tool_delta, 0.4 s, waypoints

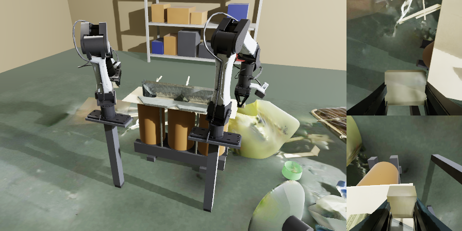R 320 493 1004, -2 100 -3, -37 -4 -93, 29. L -325 485 1226, 6 88 46, 99 0 -12, 45. Camera 986, 0 49 87, 100 0 0

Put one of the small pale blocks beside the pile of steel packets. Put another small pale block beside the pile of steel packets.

R420509512502500521495 L465579505496499506496
